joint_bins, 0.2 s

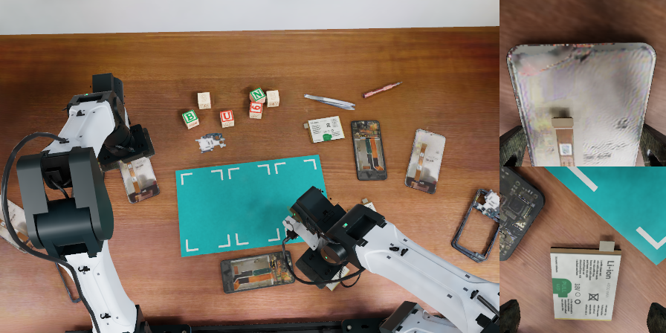R joints 39 78 41 -52 0 -4, 154 -122 60, 0 0 -100, 70 -72 0, 82. L joints 6 124 86 -51 0 -13, 397 294 14, 0 0 -100, 34 -94 0, 71. Camera 37 46 907, 35 -3 -94, -3 -100 1

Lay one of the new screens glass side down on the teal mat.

128 128 128 128 128 128 224 119 115 130 109 127 125 168
